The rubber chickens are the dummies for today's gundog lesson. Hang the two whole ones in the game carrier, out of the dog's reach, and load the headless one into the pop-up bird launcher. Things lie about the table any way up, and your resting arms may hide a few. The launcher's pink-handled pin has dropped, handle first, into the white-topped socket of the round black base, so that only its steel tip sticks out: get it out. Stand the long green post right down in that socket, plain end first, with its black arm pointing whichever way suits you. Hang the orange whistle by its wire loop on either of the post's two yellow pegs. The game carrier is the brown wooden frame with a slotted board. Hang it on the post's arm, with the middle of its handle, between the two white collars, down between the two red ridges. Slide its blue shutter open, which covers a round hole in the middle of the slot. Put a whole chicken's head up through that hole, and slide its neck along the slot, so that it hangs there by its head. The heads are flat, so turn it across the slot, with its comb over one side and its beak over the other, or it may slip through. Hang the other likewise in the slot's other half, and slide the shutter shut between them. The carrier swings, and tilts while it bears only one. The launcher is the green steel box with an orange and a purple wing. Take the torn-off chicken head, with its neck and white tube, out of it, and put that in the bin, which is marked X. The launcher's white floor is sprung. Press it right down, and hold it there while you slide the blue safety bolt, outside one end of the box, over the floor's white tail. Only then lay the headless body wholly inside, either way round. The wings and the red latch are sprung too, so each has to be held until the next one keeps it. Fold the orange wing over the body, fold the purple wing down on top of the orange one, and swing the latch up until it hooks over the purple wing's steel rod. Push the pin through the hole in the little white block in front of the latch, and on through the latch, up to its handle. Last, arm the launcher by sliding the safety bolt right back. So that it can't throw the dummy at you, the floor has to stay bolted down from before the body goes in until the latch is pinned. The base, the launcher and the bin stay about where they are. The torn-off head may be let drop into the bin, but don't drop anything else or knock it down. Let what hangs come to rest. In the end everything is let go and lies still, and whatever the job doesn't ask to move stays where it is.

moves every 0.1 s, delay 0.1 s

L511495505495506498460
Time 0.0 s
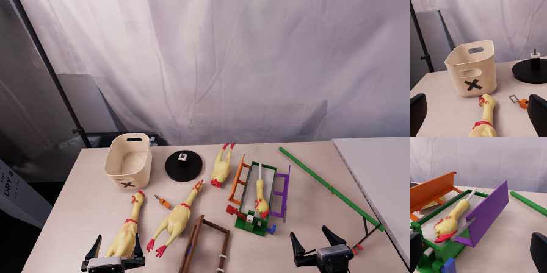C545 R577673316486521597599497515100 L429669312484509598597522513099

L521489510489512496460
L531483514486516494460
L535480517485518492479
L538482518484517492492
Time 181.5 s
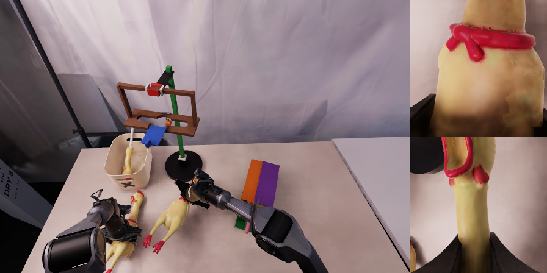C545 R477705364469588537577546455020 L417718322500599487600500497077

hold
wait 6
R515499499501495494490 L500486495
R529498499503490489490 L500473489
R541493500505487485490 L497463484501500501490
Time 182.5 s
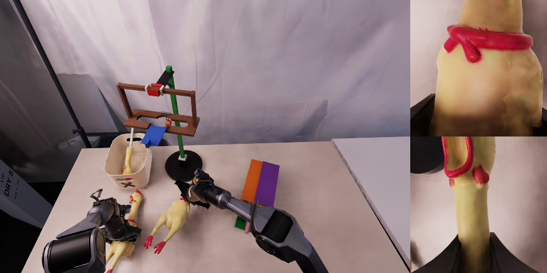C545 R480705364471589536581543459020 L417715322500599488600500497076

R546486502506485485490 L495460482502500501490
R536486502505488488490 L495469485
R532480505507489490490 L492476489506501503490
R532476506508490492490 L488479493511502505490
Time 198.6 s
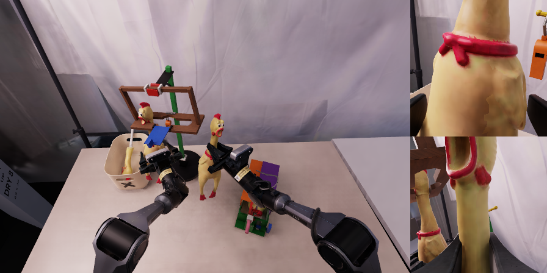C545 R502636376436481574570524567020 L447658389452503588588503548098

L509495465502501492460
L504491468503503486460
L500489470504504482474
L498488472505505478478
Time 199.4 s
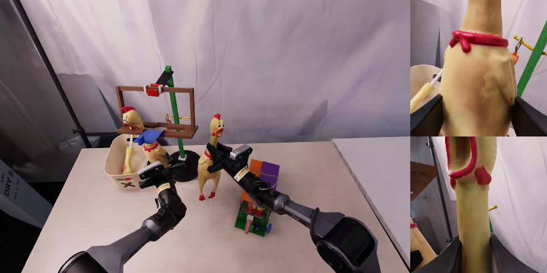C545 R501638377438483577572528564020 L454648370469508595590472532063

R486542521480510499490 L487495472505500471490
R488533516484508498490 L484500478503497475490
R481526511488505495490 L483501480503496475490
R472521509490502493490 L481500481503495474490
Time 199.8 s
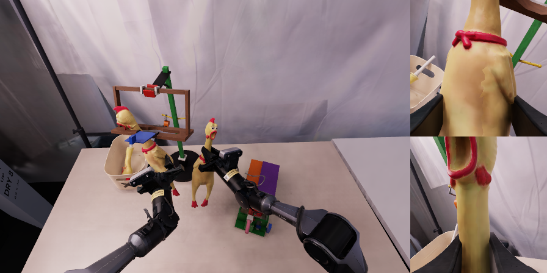C545 R496650382445499584577537551020 L457644363478508597587457523062

R466519509491501491490 L479499479503494472490
R462517502495498489490 L478499480503494471490
R459514495500496487490 L478500481503493471490
R458511491503495487490 L478501482502493470490
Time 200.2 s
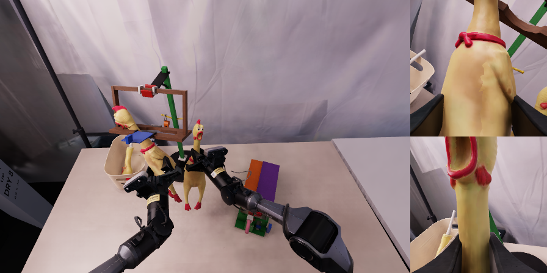C545 R483654384445508583580531551020 L457639358484507598580443517062

R459508486505494488490 L479501483502493469490
R461506482507494489490 L480502484501493469490
R461506480508493489490 L481503484501494468490
R473504486506495492490 L484500484501495465490
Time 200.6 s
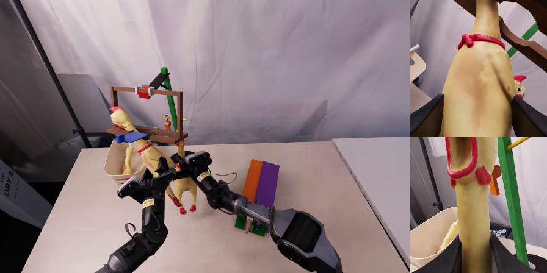C545 R470657378440509579579516559020 L457635354487504599570430512062

R486501492503497496490 L485499484500495463490
R495501496 L487497486500496460490
R497503497 L490493488500497458490
R497504497 L491490490500498457490
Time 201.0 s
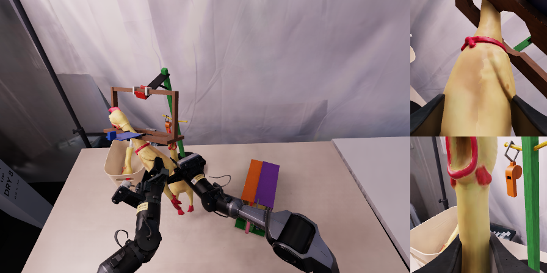C545 R467656377438508578579513560020 L457630349490503599554416508061

R497504497 L492487491500498458490
R499502498 L489485493500497461490
L485485496500495467490
L484488497500495472490
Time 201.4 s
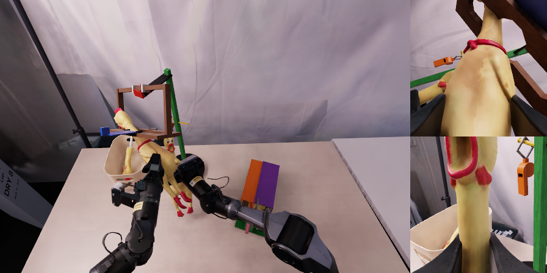C545 R465657375437508577578512562020 L460623347498503600523403504060

R502500501 L483490499500494477490
R502500501 L484491499500495481483
R502500501 L484491500500494484483
R502500501 L484492500500494486483
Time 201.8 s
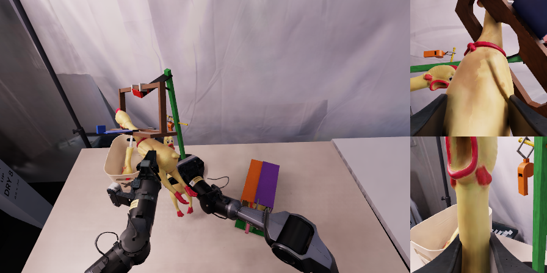C545 R465657375437508577578512562020 L460619347498503600508400503057

R502500501 L485492500501495487490
R502500501 L485491500501495487490
R502500501 L486491499501496488485
L491492499501497492491
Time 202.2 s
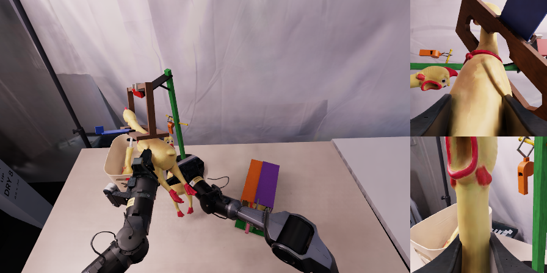C545 R466658375437509577578512562020 L458617347496502600496400502045

L493495499501497496495
L495497500
L496497500
R500498500 L497498500
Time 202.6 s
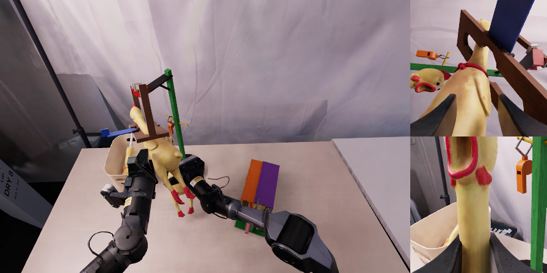C545 R466658376438509578578512561020 L456616347494502600491400502040

R499496499 L498498500
R499497499 L498498500
R499497499
R499497499
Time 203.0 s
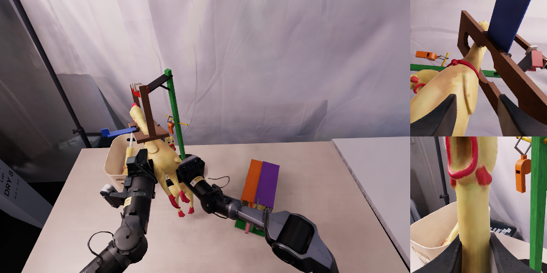C545 R466658376438509578578512561020 L456616347493502600491400501040

R498497499
R499498499
R499498499
R499498500
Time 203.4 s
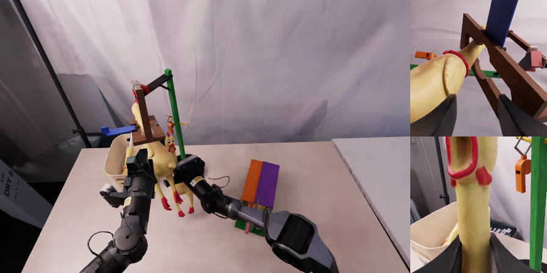C545 R466658376438509578578512561020 L456616347493502600491400501040

R499498500
R499498500
R499498499 L499500490
R499498499 L497500480
L494499474501500501500
L493502473501500502500
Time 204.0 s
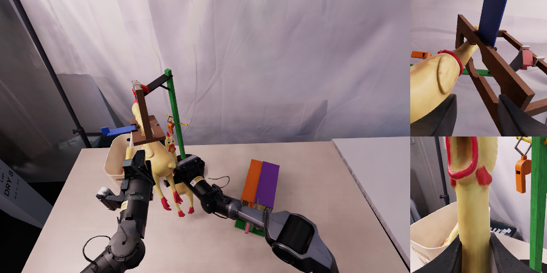C545 R466658376438509578578512561020 L455613341493499600491400498040

L491498484505500506540
L489493494509500510540
L491490500512501514540
L495490502512503516525
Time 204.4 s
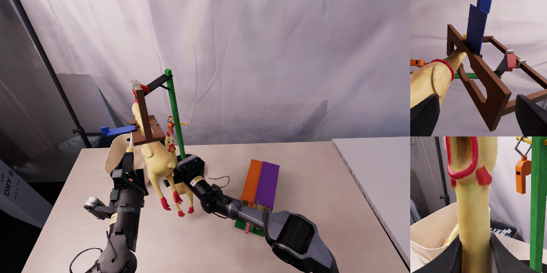C545 R466658376438509578578512561020 L450610337492489599500401489088

L498494502509505518511
L500497503507506519500
L501502503502506520500
L502506503499506520500
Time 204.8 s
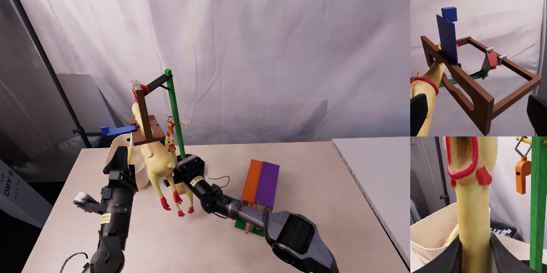C545 R466658376438509578578512561020 L447606338498478597520405478098

L501509503495506520500
L500511502492507519500
L502511500489508517500
L504510497488509516500
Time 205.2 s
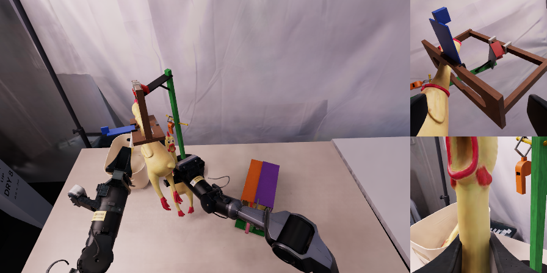C545 R466658376438509578578512561020 L445608338508486599541410484098

L507512496488510514500
L509514496488511514500
L511516496488512513500
L513517496488513512500
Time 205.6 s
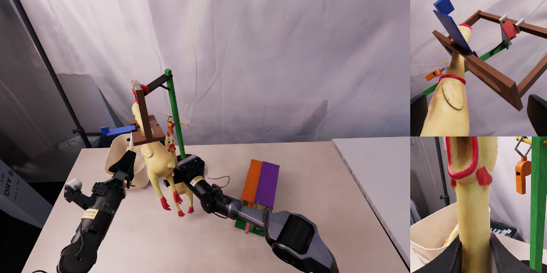C545 R466658376438509578578512561019 L446612336518502598555417491098

L514521498488514510500
L513525501487515509500
L512524502488515508500
L511521502490514506500
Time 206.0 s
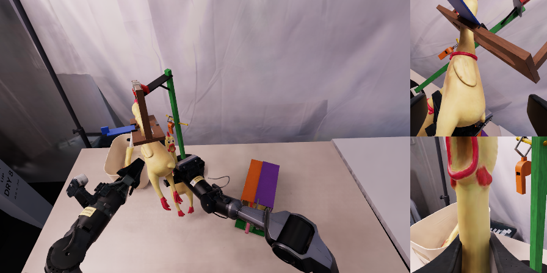C545 R466658376438509578578512561019 L449619336530519593565425494098

L509516502493512503500
L507510501496509501500
L506507502497508499500
L505506502497507499500
